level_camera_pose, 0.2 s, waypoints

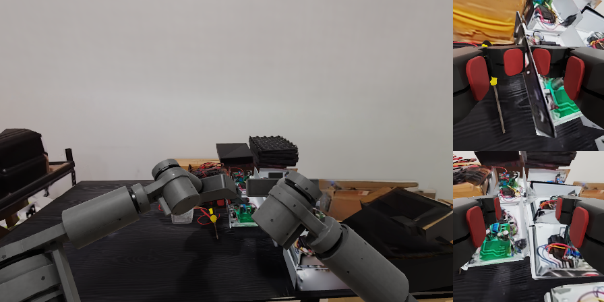R 165 356 731, 8 45 89, 100 -4 -7, 106. L 16 447 785, 33 59 74, 94 -29 -19, 2. Base. Camera 543, 1 28 96, 100 -3 0
R541589433508545589600496493106 L504612446533559574594471481002 B500500500

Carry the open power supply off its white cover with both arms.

R540590433509545589600496492106 L503612446534558574593470480000
